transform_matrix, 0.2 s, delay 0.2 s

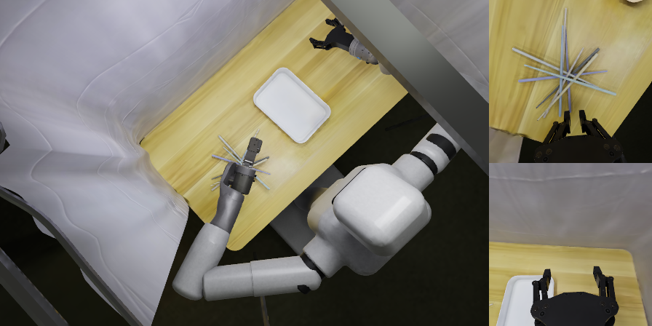R 471 -325 332, 81 8 -58, 12 -99 2, 72. L 306 164 152, 5 -8 -100, -88 -47 -1, 16. Camera 295 177 1457, 3 -3 -100, -68 -73 0
right matrix: 0.576 0.115 0.809 0.471 0.087 -0.993 0.079 -0.325 0.812 0.025 -0.583 0.332; gripper: 0.072
left matrix: 0.469 -0.882 0.050 0.306 -0.878 -0.471 -0.078 0.164 0.092 -0.007 -0.996 0.152; gripper: 0.016

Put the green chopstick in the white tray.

right matrix: 0.576 0.115 0.809 0.471 0.086 -0.993 0.080 -0.325 0.813 0.023 -0.582 0.332
left matrix: 0.201 -0.980 0.017 0.274 -0.978 -0.201 -0.051 0.151 0.053 -0.006 -0.999 0.121
